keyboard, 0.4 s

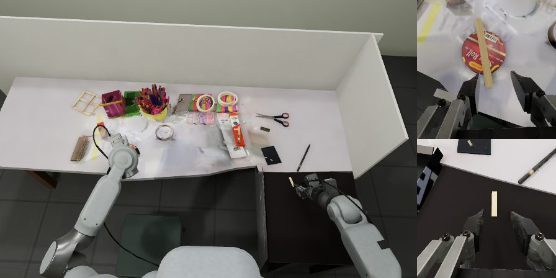R 414 1182 433, -16 81 56, 96 0 28, 37. L -305 1126 538, -17 88 45, 90 -5 43, 38. Camera 1233, 2 88 48, 100 -2 0

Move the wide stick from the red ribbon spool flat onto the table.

R> x1 L> a10 f6 w12 k4 q3 l1 x2
